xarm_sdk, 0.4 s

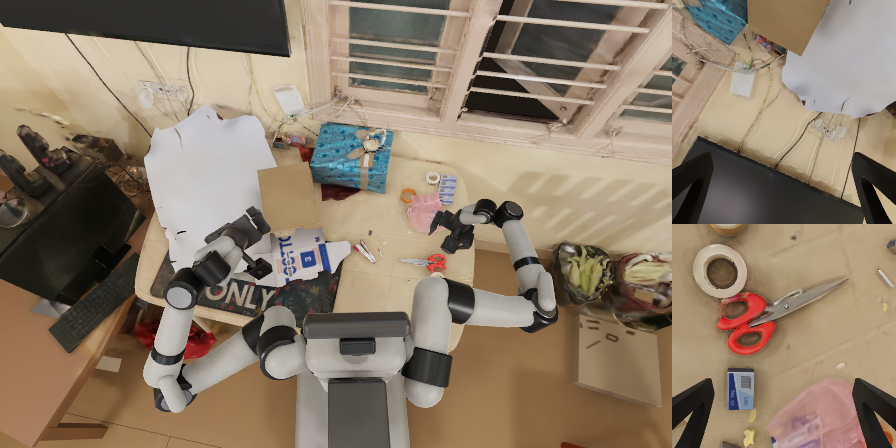R 382 -304 138, -10 30 -95, 49 84 21, 89. L 280 254 468, 77 2 -63, -35 85 -40, 89. Camera -153 21 1267, 47 2 -88, -1 -100 -2
right.set_servo_cartesian([381.8, -303.6, 137.7, 167.5, -13.6, 152.7])
right.set_gripper_position(844)
left.set_servo_cartesian([279.5, 254.5, 468.5, -147.6, 41.5, -134.9])
left.set_gripper_position(844)

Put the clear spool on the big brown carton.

right.set_servo_cartesian([334.8, -301.0, 91.4, 174.6, -20.4, 156.0])
left.set_gripper_position(843)
